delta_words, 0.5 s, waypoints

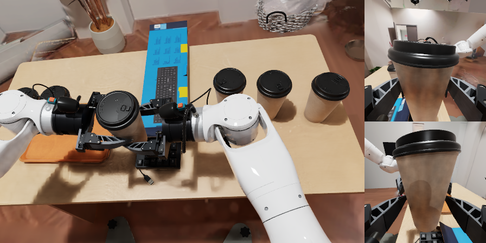R -186 505 297, -99 13 7, 7 0 100, 82. L -179 475 298, 99 14 -7, -7 0 -100, 75. Camera 703, -11 84 52, 99 13 0

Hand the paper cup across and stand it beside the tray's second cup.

R right 60 up 26 near 3 tipaway 0 open 1 L left 2 down 2 away 3 ccw 16 close 10
